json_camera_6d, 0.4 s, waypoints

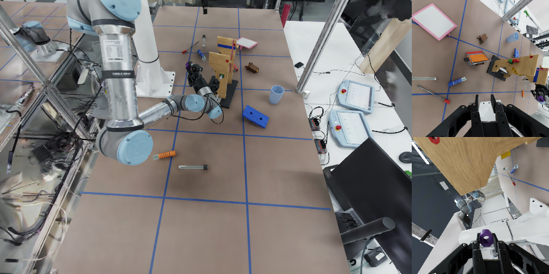R -88 -379 1132, -43 -85 31, -38 48 79, 34. L -4 -817 1387, 6 88 47, 12 46 -88, 33. Camera 1008, 0 -58 -82
{"right": {"position": [-0.088, -0.379, 1.132], "rotation": [0.819, -0.227, 0.527, -0.376, 0.481, 0.792], "gripper": 0.034}, "left": {"position": [-0.004, -0.817, 1.387], "rotation": [0.991, -0.111, 0.081, 0.123, 0.461, -0.879], "gripper": 0.033}}

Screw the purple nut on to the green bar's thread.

{"right": {"position": [-0.032, -0.391, 1.125], "rotation": [0.956, -0.259, -0.139, 0.201, 0.230, 0.952], "gripper": 0.000}, "left": {"position": [-0.004, -0.817, 1.387], "rotation": [0.991, -0.111, 0.080, 0.123, 0.461, -0.879], "gripper": 0.032}}
